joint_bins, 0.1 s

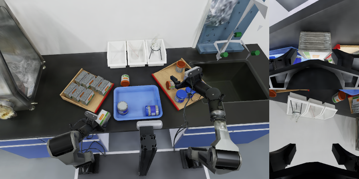R joints -9 69 -60 63 38 -71, 363 -229 348, 84 43 -32, -46 89 -1, 83. L joints 17 84 -7 64 -39 -25, 249 247 46, 66 -38 -64, 48 88 -3, 84. Camera -174 33 1032, 55 -2 -83, -5 -100 -1

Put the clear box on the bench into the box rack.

128 128 128 128 128 128 255 123 134 127 116 126 136 254
